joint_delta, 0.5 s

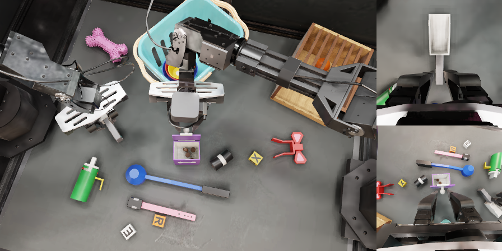R joints -18 42 -32 28 98 -122, 51 22 105, -56 -12 -82, -23 97 2, 33. L joints 6 -9 47 2 53 -134, 30 216 59, 0 0 -100, 75 -66 0, 27. Camera -115 -29 700, 28 8 -96, 24 -97 -1

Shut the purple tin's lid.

R503500502499500500467 L500500500500500500501
